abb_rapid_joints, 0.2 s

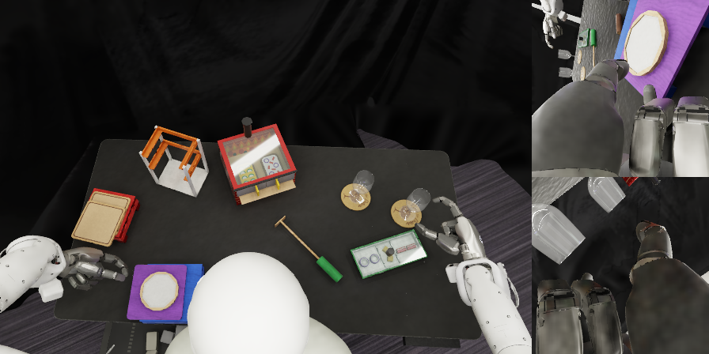R joints 10 -74 57 76 -50 -15 29, 476 -432 158, 56 74 -38, -80 60 -2, 80, tips -59 -52 202, -58 -145 199, -28 -76 99, -8 -78 93, 10 -84 81. L joints 132 -70 -90 85 -31 39 11, 291 376 131, -38 -84 -39, 44 21 -87, 32, tips -44 80 199, -43 121 200, -19 77 101, 2 79 94, 20 86 84. Camera 63 -15 1165, 46 2 -89, 4 -100 -1
T_ROB_R: MoveAbsJ [9.7,-73.9,57.1,75.6,-50.1,-15.1,29.2], vmax, fine, tool0;
T_ROB_R: g_MoveTo 79.5;
T_ROB_R: Set_thumb [-59.2,-52.3,202.1];
T_ROB_R: Set_index [-58.2,-144.8,199.2];
T_ROB_R: Set_middle [-27.8,-76.1,99.2];
T_ROB_R: Set_ring [-7.7,-78.0,92.5];
T_ROB_R: Set_little [10.1,-84.4,81.4];
T_ROB_L: MoveAbsJ [131.9,-70.4,-89.6,85.0,-30.8,39.1,11.3], vmax, fine, tool0;
T_ROB_L: g_MoveTo 31.5;
T_ROB_L: Set_thumb [-43.9,79.8,198.9];
T_ROB_L: Set_index [-43.0,120.8,199.9];
T_ROB_L: Set_middle [-18.6,77.3,100.8];
T_ROB_L: Set_ring [1.5,79.3,94.2];
T_ROB_L: Set_little [19.6,85.6,83.6];

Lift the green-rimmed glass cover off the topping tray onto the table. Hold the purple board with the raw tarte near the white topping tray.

T_ROB_R: MoveAbsJ [13.8,-77.6,54.0,76.9,-65.2,-12.7,29.7], vmax, fine, tool0;
T_ROB_R: g_MoveTo 82.3;
T_ROB_R: Set_thumb [-59.0,-52.7,202.2];
T_ROB_R: Set_index [-58.0,-144.3,199.3];
T_ROB_L: MoveAbsJ [124.9,-72.3,-90.4,82.1,-15.2,40.1,9.1], vmax, fine, tool0;
